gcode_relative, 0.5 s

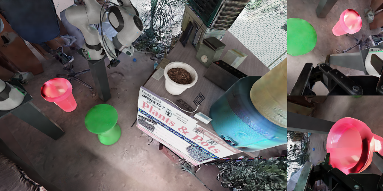R -259 -235 534, 38 72 -58, 0 -63 -78, 88. L 292 215 933, -49 -32 -81, -87 21 44, 84. Camera 868 -156 1540, -30 47 -83, 75 66 10

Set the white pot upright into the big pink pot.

T1 G91 G1 X0.3 Y-0.3 Z-0.8 A-0.1 B0.0 C0.0 S87.8
T2 G91 G1 X49.1 Y39.8 Z13.6 A-4.3 B-11.3 C-4.0 S79.2
